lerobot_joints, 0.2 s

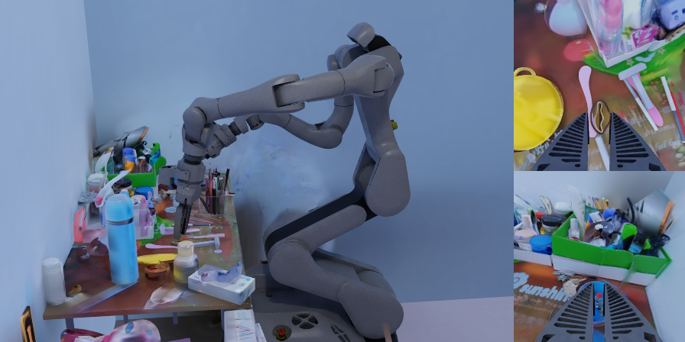R joints -75 -8 1 -127 -16 -64 20, 616 -271 98, 83 1 -56, 14 -97 18, 16. L joints -19 33 107 -64 -115 63 23, 618 216 43, 19 2 -98, -36 -93 -9, 37. Camera 556 1842 838, -10 -93 -34, -99 11 0
{"right_j1.pos": -75.3, "right_j2.pos": -7.6, "right_j3.pos": 0.9, "right_j4.pos": -127.1, "right_j5.pos": -16.0, "right_j6.pos": -63.8, "right_j7.pos": 20.0, "right_grip.pos": 13, "left_j1.pos": -18.7, "left_j2.pos": 33.3, "left_j3.pos": 106.8, "left_j4.pos": -64.0, "left_j5.pos": -115.3, "left_j6.pos": 62.5, "left_j7.pos": 23.0, "left_grip.pos": 31}

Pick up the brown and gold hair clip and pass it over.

{"right_j1.pos": -75.6, "right_j2.pos": -8.0, "right_j3.pos": 0.9, "right_j4.pos": -128.3, "right_j5.pos": -16.1, "right_j6.pos": -64.3, "right_j7.pos": 20.1, "right_grip.pos": 13, "left_j1.pos": -18.7, "left_j2.pos": 33.3, "left_j3.pos": 106.6, "left_j4.pos": -64.1, "left_j5.pos": -115.4, "left_j6.pos": 62.6, "left_j7.pos": 23.0, "left_grip.pos": 32}
